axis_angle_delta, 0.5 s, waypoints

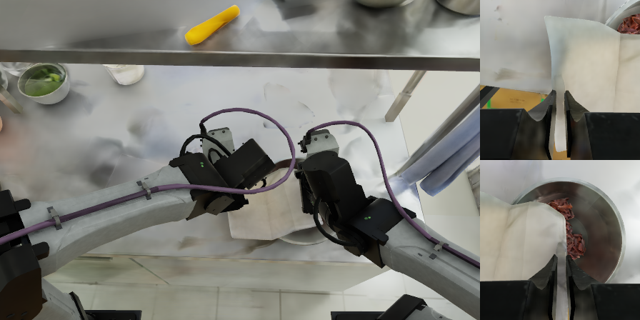R 277 -154 202, 74 14 -66, 22 -98 3, 9. L 258 17 196, 52 0 -85, 15 -98 9, 9. Camera -4 -19 843, 48 1 -88, 0 -100 -1

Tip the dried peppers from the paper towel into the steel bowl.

right position: 5.9 14.0 -1.0; rotation: 0.39 -0.40 -0.83 18.4; gripper: 0.0
left position: 8.9 13.0 0.0; rotation: -0.19 -0.55 -0.81 13.5; gripper: 0.0
